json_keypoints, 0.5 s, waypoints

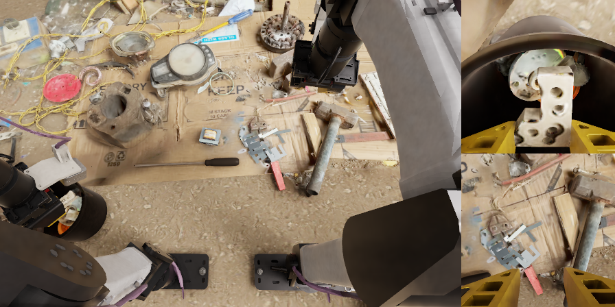R 338 -156 206, 24 -5 -97, -18 -98 0, 33. L 120 364 110, -11 9 -99, -65 -76 0, 36. Camera 38 -9 573, 39 2 -92, 1 -100 -2
{"right": {"points": [308.5, -150.3, 322.4, 342.6, -130.0, 206.0, 333.0, -182.1, 206.2]}, "left": {"points": [133.5, 353.7, 228.4, 101.9, 342.9, 109.7, 138.5, 385.9, 109.5]}}

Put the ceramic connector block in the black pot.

{"left": {"points": [128.9, 354.4, 210.0, 100.1, 347.1, 91.0, 132.6, 385.8, 91.5]}}
